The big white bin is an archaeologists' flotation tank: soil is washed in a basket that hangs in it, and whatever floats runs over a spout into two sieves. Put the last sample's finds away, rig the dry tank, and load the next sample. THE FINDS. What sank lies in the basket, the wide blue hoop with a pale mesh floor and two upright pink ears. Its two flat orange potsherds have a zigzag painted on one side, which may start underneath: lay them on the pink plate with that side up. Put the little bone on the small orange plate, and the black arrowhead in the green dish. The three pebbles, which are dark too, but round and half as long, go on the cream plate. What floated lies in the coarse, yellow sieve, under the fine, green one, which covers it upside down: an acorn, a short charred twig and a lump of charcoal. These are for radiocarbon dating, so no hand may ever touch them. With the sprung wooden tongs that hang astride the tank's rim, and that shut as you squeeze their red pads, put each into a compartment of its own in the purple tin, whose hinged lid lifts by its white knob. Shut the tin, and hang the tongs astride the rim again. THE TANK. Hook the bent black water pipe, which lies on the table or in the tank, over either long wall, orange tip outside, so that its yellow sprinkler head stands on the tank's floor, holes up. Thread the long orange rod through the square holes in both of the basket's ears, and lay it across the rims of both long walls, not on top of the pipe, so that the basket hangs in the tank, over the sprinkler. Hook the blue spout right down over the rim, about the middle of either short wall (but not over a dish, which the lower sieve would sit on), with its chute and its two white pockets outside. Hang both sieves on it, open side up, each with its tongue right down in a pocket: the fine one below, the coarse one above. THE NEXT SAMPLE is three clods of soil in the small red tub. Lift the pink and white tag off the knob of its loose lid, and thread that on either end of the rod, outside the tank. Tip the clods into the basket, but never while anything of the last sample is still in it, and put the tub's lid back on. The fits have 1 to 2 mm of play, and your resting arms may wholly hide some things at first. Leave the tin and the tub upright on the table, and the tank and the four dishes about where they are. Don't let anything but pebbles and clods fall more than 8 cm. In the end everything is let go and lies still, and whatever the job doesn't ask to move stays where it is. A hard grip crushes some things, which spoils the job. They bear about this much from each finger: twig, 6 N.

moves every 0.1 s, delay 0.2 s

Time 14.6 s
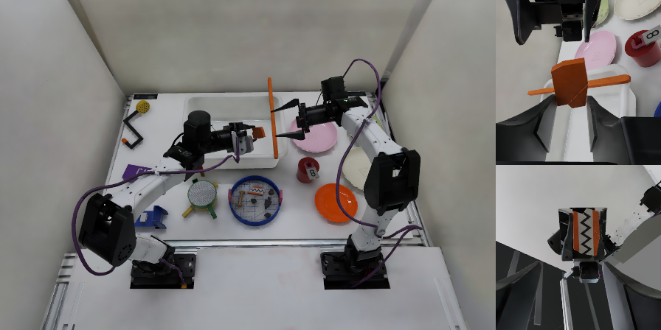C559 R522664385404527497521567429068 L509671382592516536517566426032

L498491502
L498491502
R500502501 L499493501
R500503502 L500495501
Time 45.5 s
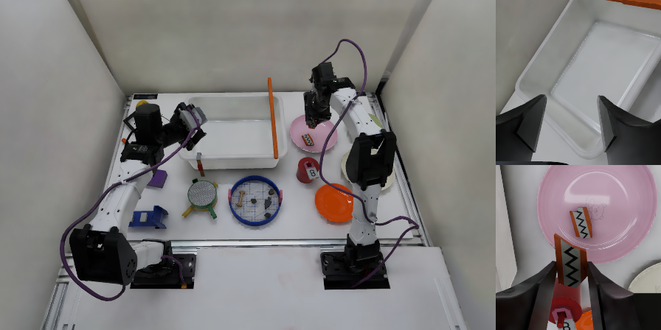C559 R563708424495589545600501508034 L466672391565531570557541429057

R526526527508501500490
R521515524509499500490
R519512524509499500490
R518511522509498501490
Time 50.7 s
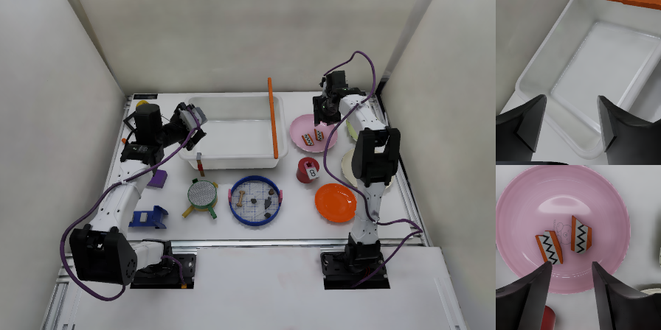C559 R574715431495586551599500511045 L466672391565531570557541429057

R464460452493483498500
R462465452494483498500
R463472451495483498500
R474482461495487498500
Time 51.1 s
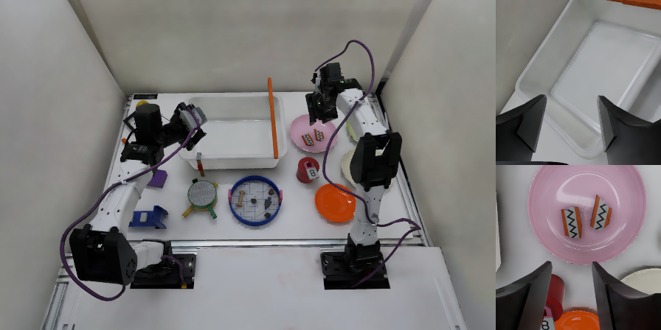C559 R565705423490589545597499523045 L466672391565531570557541429057

R476491460494487497500
R475497458492486497500
R472498453492485496500
R467495450493483496500
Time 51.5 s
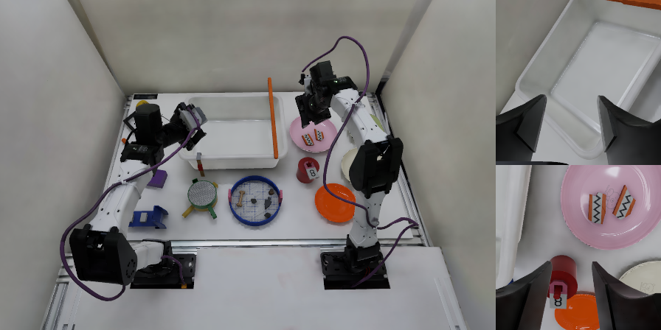C559 R556699414485589542593498536045 L466672391565531570557541429057

R466492449494483497500
R468491450494483497500
R470493451494483497500
R471495451493483496500
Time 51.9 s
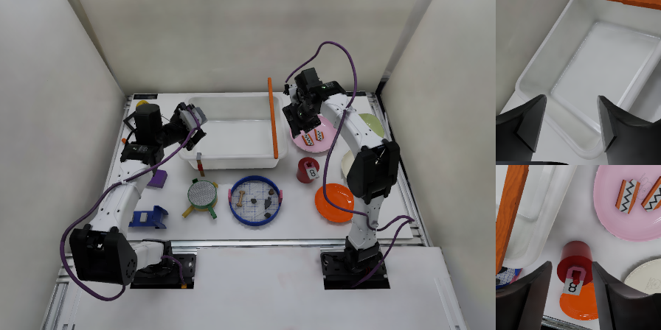C559 R545698403482592535587498550045 L466672391565531570557541429057

R472497450493483495500
R472496450493484495500
R472495449493484495500
R474494450493484495500
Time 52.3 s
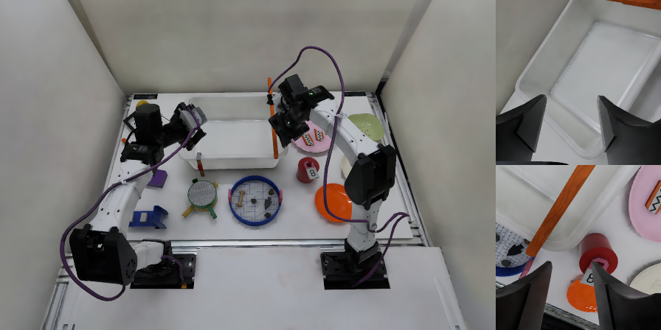C559 R535697392479593529577498563045 L466672391565531570557541429057

R475494451494484495500
R475494452495484495500
R474494454495484496500
R483493466497488497500
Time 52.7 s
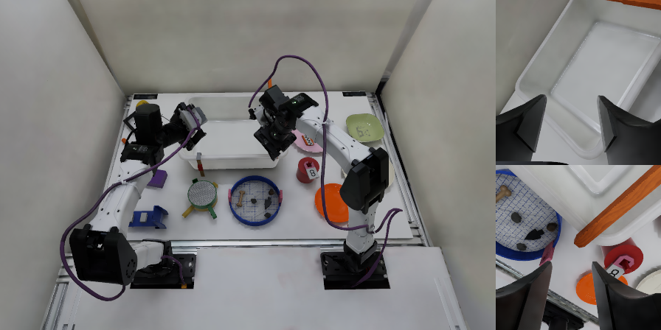C559 R525698380479596520566499575045 L466672391565531570557541429057

R485501469497489497500
R485511471497489497500
R489512475497491497500
R489525476497491496500
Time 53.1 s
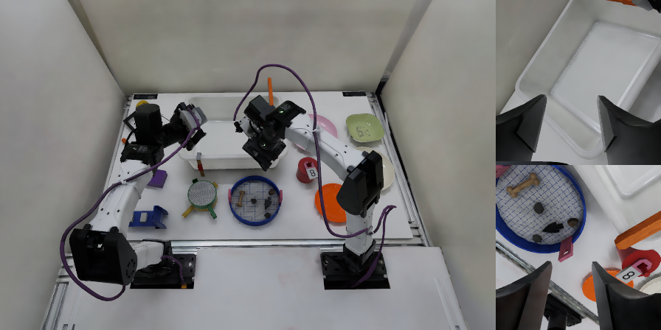C559 R517698371479596516556499583045 L466672391565531570557541429057

R490534480497491497500
R489542481497491497500
R491533484498492498500
R488533486499493499500
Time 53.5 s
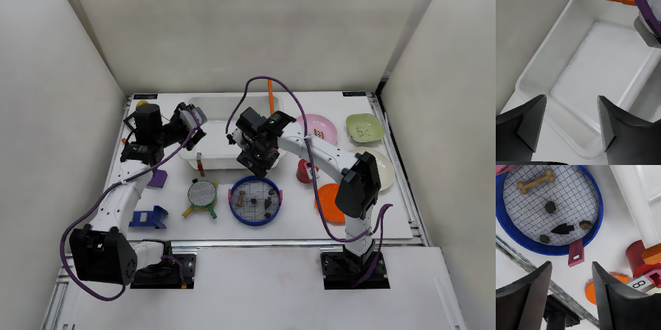C559 R514705365481597512550500587045 L466672391565531570557541429057

R488535487499493499500
R489540486498493498500
R491537486497493497500
R492533488498494497500
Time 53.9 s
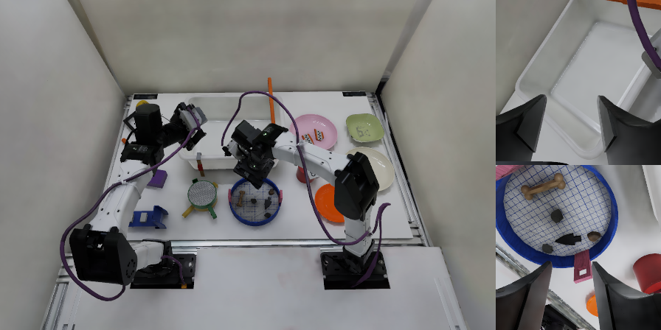C559 R511713362480597510545500589045 L466672391565531570557541429057

R495528489498495497500
R497525488498495498500
R498523488498495497500
R499521489497496497500
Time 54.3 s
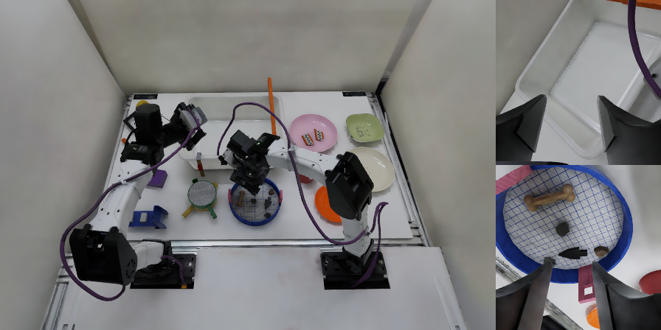C559 R508721360480598509541500591045 L466672391565531570557541429057

R499520489497496497500
R501520488497496496500
R502520487497496496500
R502519486497496496500
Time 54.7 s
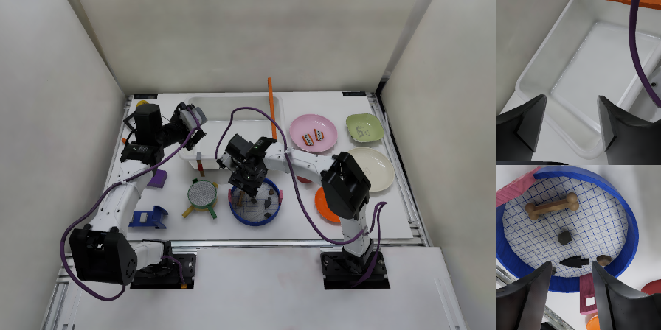C559 R507724360480597509540500592045 L466672391565531570557541429057

R503516488497497496500
R504513489497497496500
R505511489497497496500
R505511489497497496500
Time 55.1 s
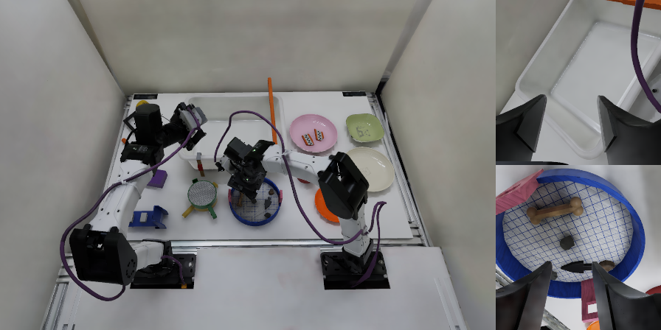C559 R506727359480598509538500592045 L466672391565531570557541429057

R505511489497498496500
R505510490497498497500
R504507493498499498500
R503502497
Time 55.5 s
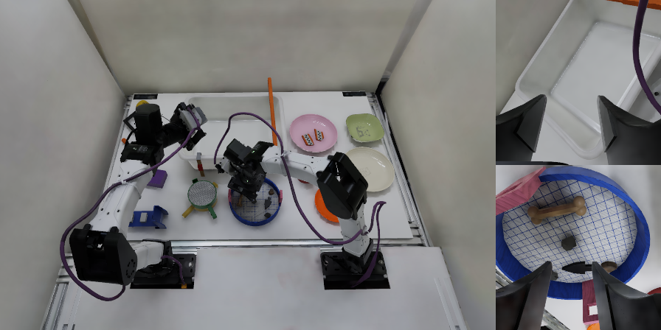C559 R506728358481598507537500593045 L466672391565531570557541429057

hold
hold
hold
hold
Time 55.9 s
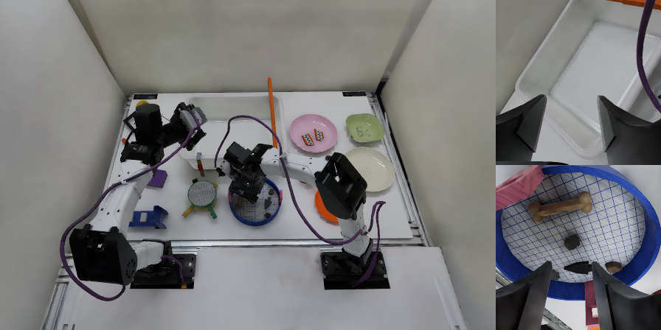C559 R507730356483598506536501593045 L466672391565531570557541429057

R498506500
R496512500
R495515500
R495517500
R496516500
R497513500
R497512501
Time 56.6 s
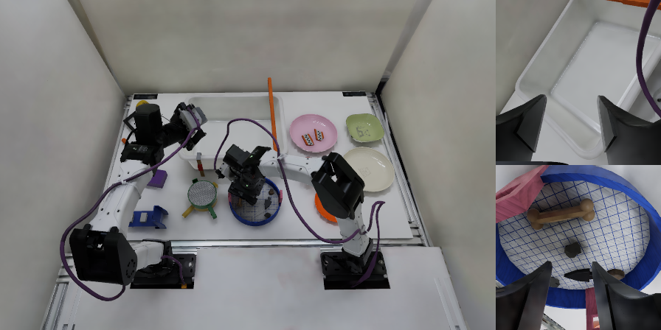C559 R507733356483598506536501593045 L466672391565531570557541429057

R496511501
R496511501
R497509500
R498508500
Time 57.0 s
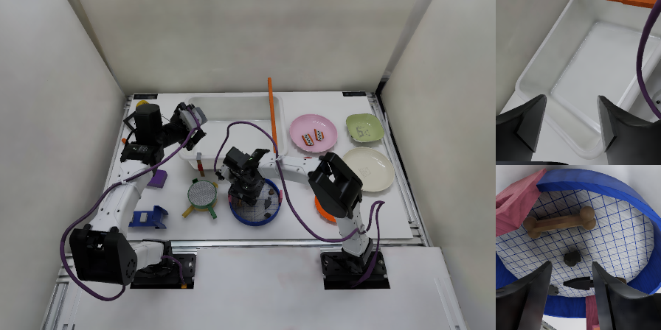C559 R506736356483598506536501593045 L466672391565531570557541429057

R499505500
R499504500
R499504499
R500503499
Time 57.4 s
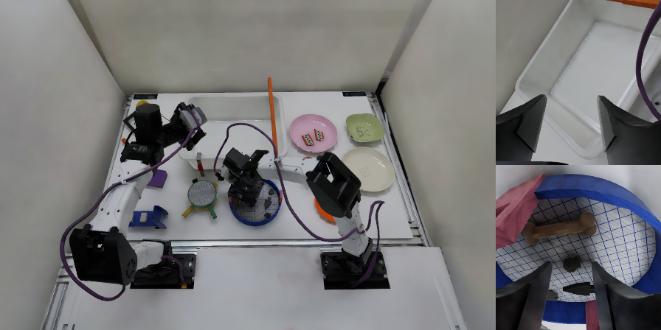C559 R506738356482598506536501593045 L466672391565531570557541429057

R500503499
R500503499
R500502499
hold
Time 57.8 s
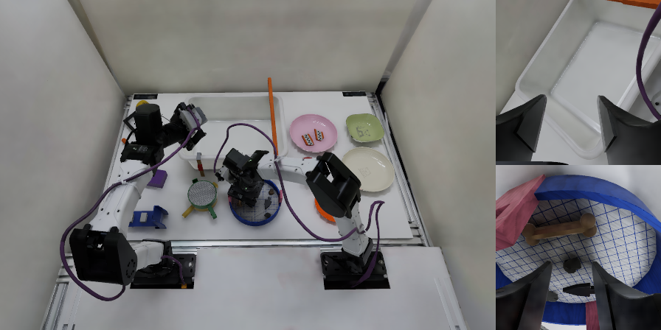C559 R506738356482598506536501593045 L466672391565531570557541429057

hold
hold
R500501500500500500460
R500501500500500500460
R500501499500499500469
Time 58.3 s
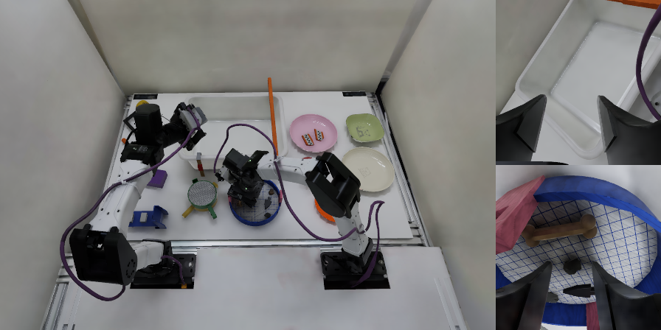C559 R506738356482598506536501593038 L466672391565531570557541429057

R500500498499499500482
R500500498499499500482
R500501498499499500482
R502481499
R502462500
R512449503499502500490
R518437509501505501490
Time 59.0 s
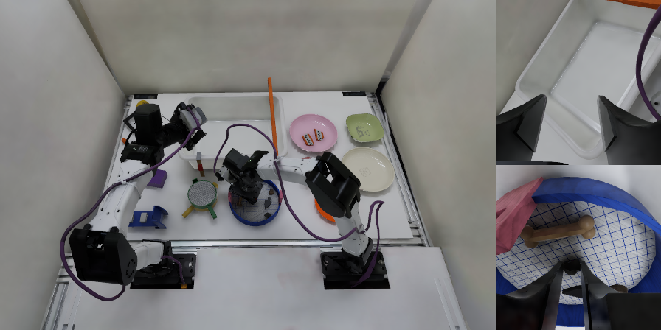C559 R506738356483598506536501593019 L466672391565531570557541429057

R531429517503509503490
R543424523504513503490
R536439521504511503490
R536451519503511502490
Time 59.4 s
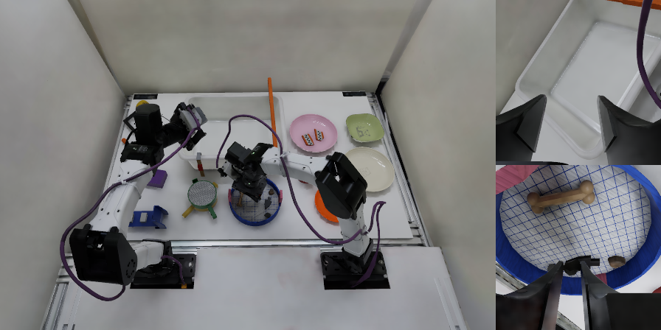C559 R511728356485599504539503592019 L466672391565531570557541429057

R537463516503510501490
R541467517502511500490
R547469520503513501490
R551473520503514501490
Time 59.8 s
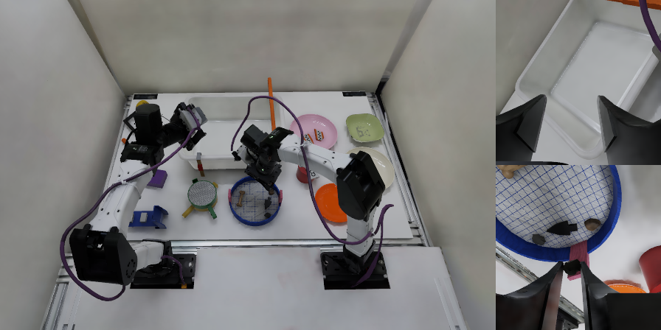C559 R521717361485599506549503587019 L466672391565531570557541429057

R551479517503513501490
R552485515502512500490
R551487515502512500490
R550487516503512500490
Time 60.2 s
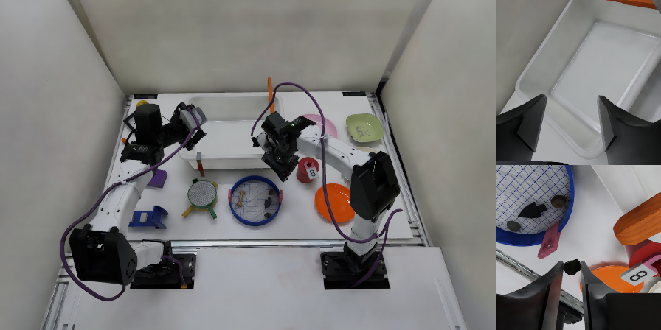C559 R534713368485599509562502578019 L466672391565531570557541429057

R550486516503511500490
R550486516503511500490
R550486516503511500490
R551487515503511500490
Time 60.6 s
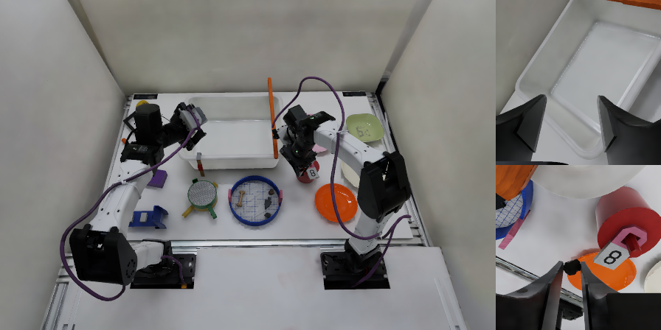C559 R548713373487599510573502568019 L466672391565531570557541429057

R550487514503511500490
R550487514503511500490
R550487514503511499490
R550487514503511499490
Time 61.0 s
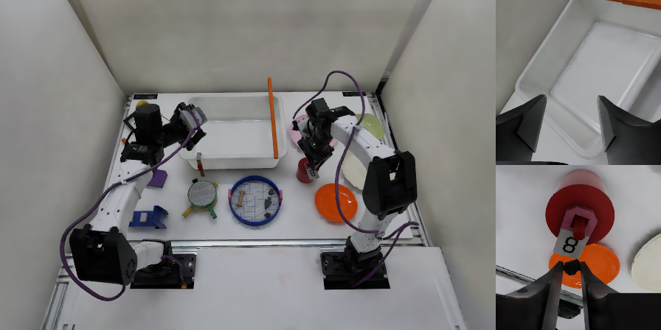C559 R562713379489599512582502557019 L466672391565531570557541429057

R549487515503511499490
R549488518503511499490
R549489520503511499490
R547491521503510499490
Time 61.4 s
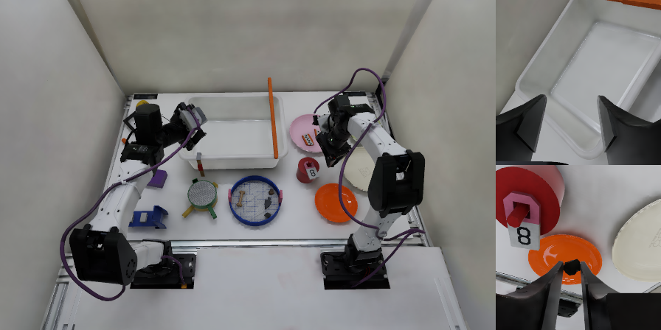C559 R577713382491599513589502545019 L466672391565531570557541429057

R546498519502510499490
R544504519502510499490
R544509519503510499490
R543514521504509499490
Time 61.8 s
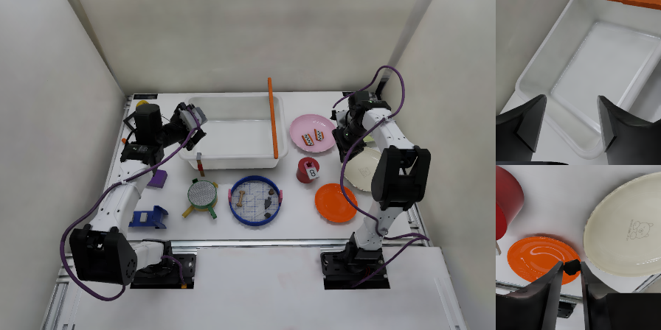C559 R590715387493599514594502533019 L466672391565531570557541429057

R541516524506509499490
R532511522507506498490
R529511521506505498490
R528511519506505498490
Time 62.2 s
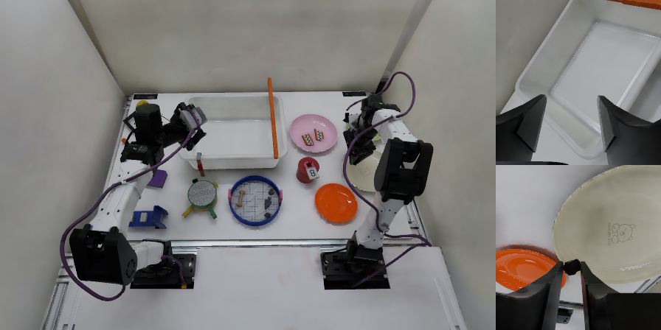C559 R600723390494599512597503523019 L466672391565531570557541429057

R524508515505504498490
R522509513505503498490
R521508511504503498490
R517506509504502498490
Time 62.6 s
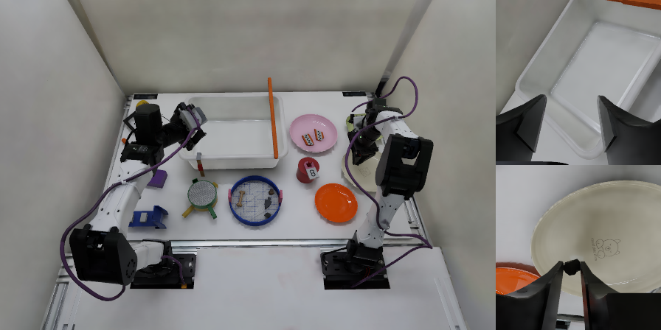C559 R605728394495599514598503518019 L466672391565531570557541429057

R514509505502502498490
R512509503
R511509503
R511507503
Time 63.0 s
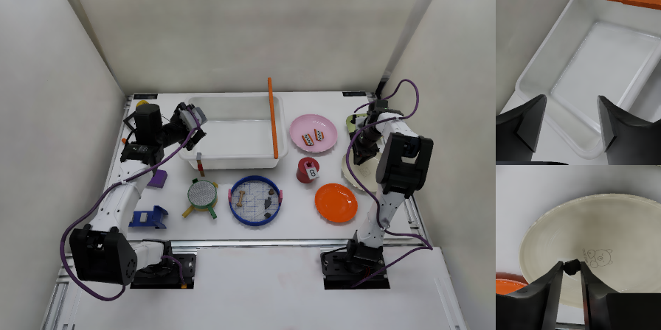C559 R607731395495599516599502517019 L466672391565531570557541429057

R511507503
R511506503
R511506503
R511505502
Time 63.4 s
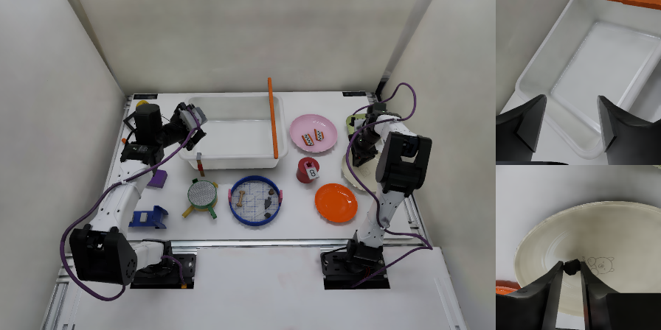C559 R607735395495599516599502517019 L466672391565531570557541429057

R511502503
R511499503
R511498503
R511497502
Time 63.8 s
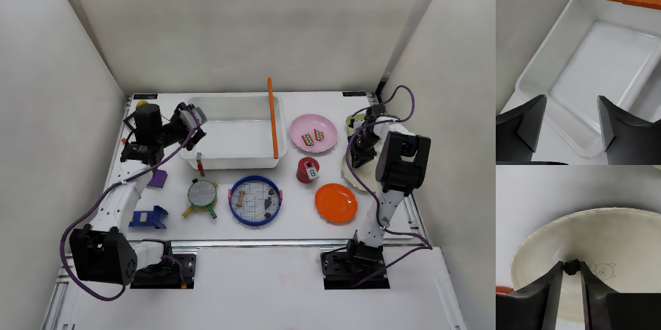C559 R607737396495599516599502517019 L466672391565531570557541429057

R511497501
R510497501
R507497501
R504497502
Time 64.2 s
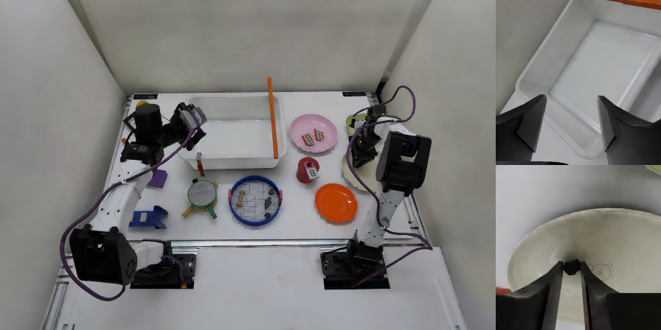C559 R609737396495599517599502516019 L466672391565531570557541429057

R502497502
R501497502
R501497502
R501497502
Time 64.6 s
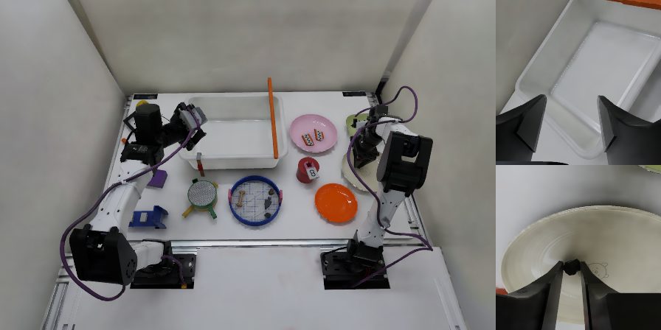C559 R610737396496598517599502515019 L466672391565531570557541429057

R501498502
R501498502
R500498502
R500498502
R500498502
R501498502
R501498502
R500498502
R500498502
R500498502
R501498501
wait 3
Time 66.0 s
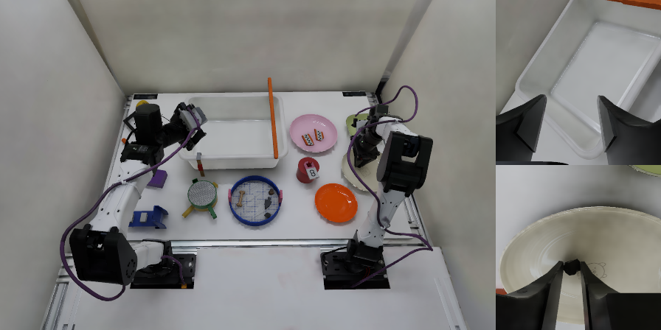C559 R610737396496598517599501515019 L466672391565531570557541429057

R499499500500499501514
R499499500500500501512
R500499500500500500511
hold
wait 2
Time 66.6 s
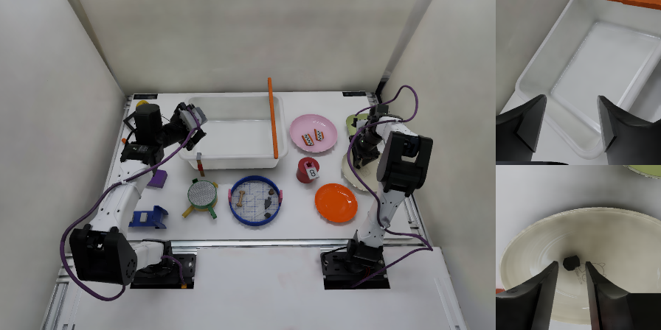C559 R610737396497598518599501516030 L466672391565531570557541429057

R499487499
R499473499
R495470497
R492472494
R480476486498501498500
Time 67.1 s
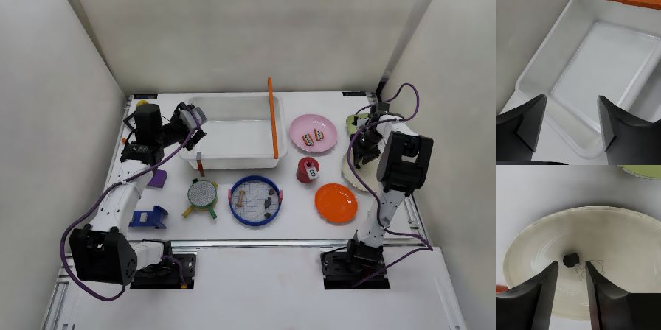C559 R610734397497598518599501516030 L466672391565531570557541429057

R468478482498501497500
R459479480497501495500
R454481476497502495500
R456485472496504495500
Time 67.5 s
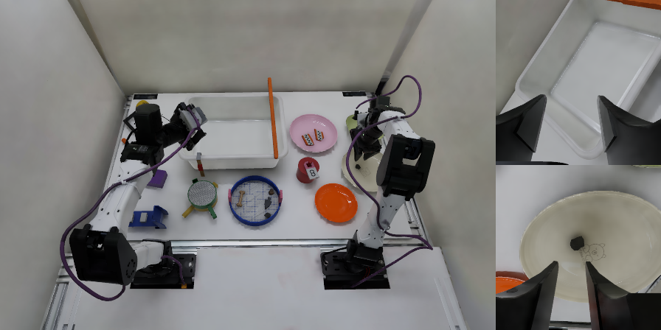C559 R606725397499598520599497516030 L466672391565531570557541429057

R459489470496505494500
R461490470496506494500
R461489471497506494500
R461489471498506493500
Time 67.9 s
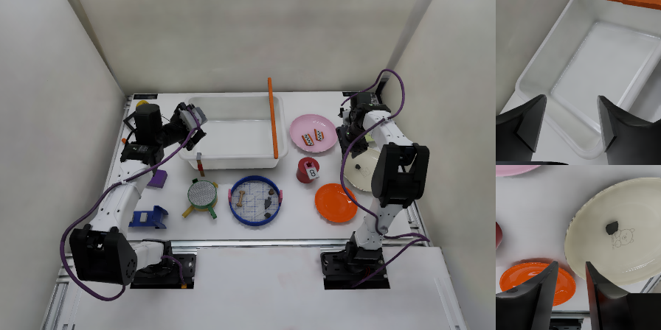C559 R592718393503597522598493518030 L466672391565531570557541429057

R462489471499506493500
R463489470500506493500
R465489471500506493500
R466490471501507493500
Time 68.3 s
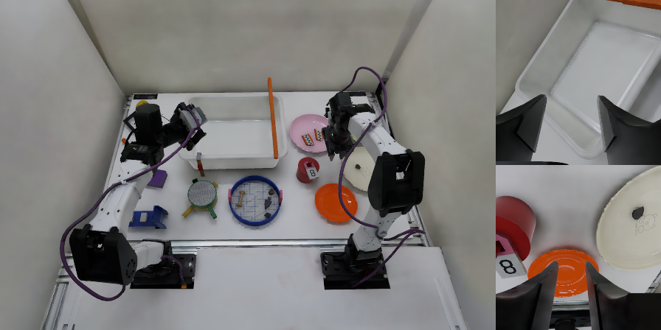C559 R579712388508596525598487517030 L466672391565531570557541429057

R466490472502507493500
R467488474503507494500
R467486476505506494500
R467484479507507495500
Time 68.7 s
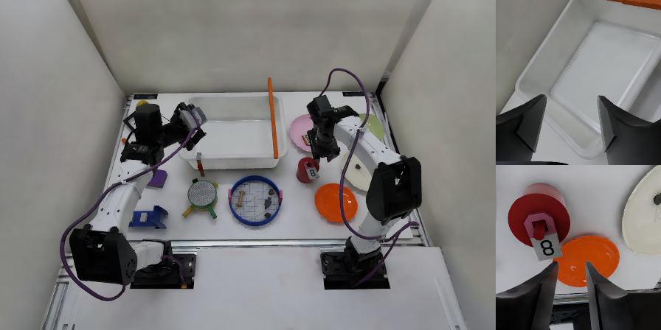C559 R566708381512595528597483516030 L466672391565531570557541429057

R467482483509506496500
R465487484511506497500
R464492484512506497500
R468496485511506497500
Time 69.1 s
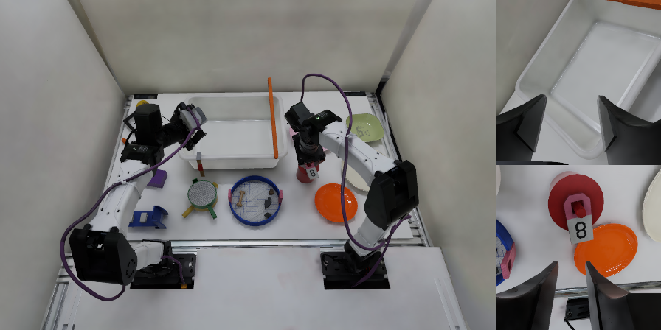C559 R553704375515593533597479514030 L466672391565531570557541429057

R468504487512506498500
R469511490513507499500
R468517492513506500500
R467525492513505500500
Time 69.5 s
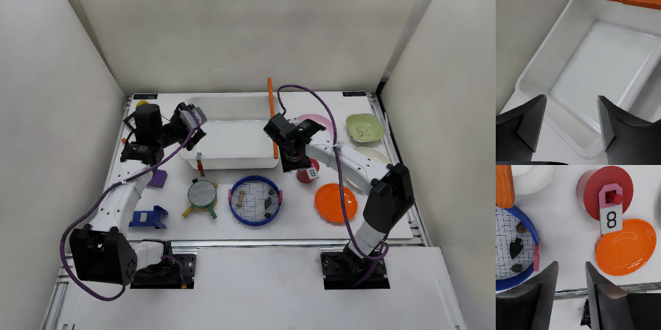C559 R541702370515589542597478512030 L466672391565531570557541429057

R467531492513505500500
R466534493514505501500
R464535494514505502500
R464534494514505503500
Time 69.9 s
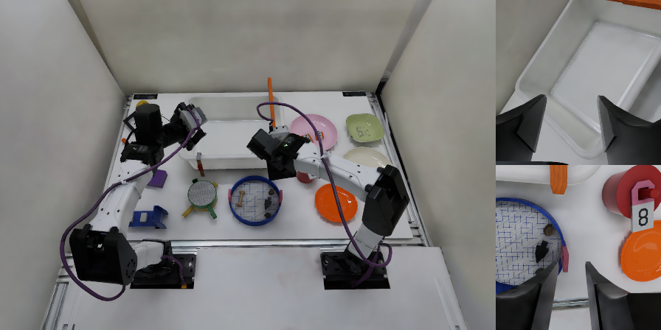C559 R530706365512585552598481509030 L466672391565531570557541429057

R463533495515505504500
R464533495515504505500
R464534494515504505500
R466532494514504506500
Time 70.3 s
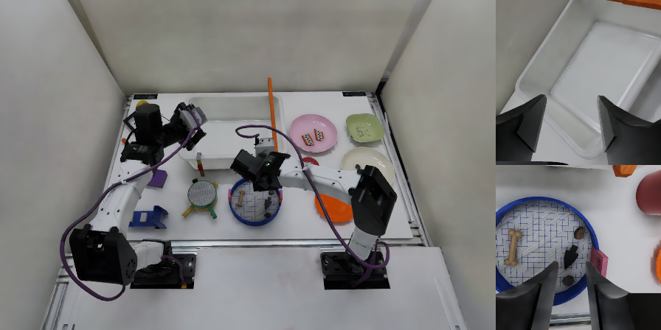C559 R517713362508579561599485507030 L466672391565531570557541429057

R477525498512504504500
R482523498511503503500
R486521499510503503500
R486522497509503502500
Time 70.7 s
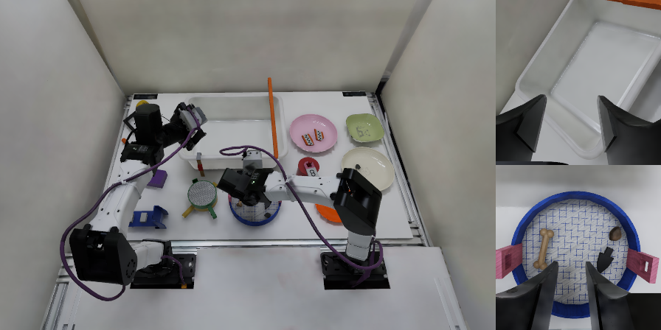C559 R506720359502574568599492506030 L466672391565531570557541429057

R488523495508502501500
R491521496507502500500
R495519498507502500500
R497518498506502500500
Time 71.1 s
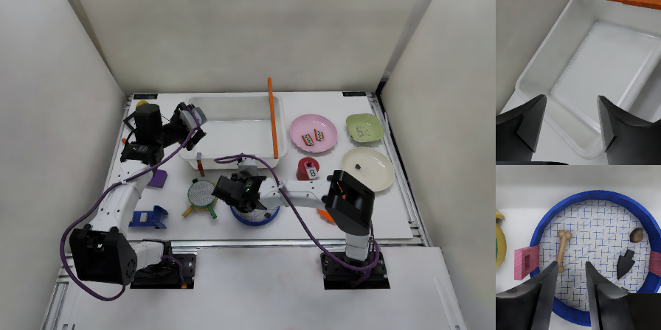C559 R500722358498570572600497505030 L466672391565531570557541429057

R499518498506502499500
R500518497505502498500
R500518497505502497500
R501518496505502497500
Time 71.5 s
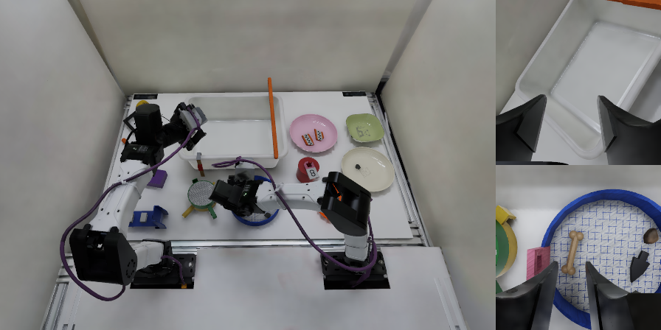C559 R497724357495567574600501505030 L466672391565531570557541429057

R503517497504502497500
R504514498504502497500
R506513499504502497500
R507513499503502496500
